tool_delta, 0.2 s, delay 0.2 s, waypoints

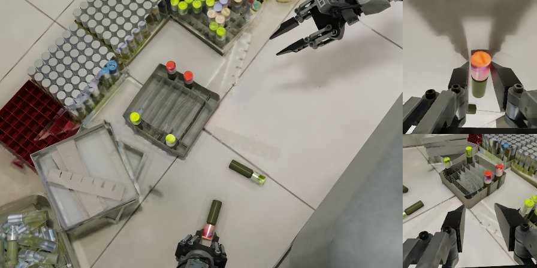R 144 938 430, -81 52 -29, -34 0 94, 34. L 14 1093 92, 14 87 47, -96 0 29, 22. Camera 1108, 0 96 26, 100 0 0

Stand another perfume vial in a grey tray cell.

R500500500500500500501 L501502502500500500478
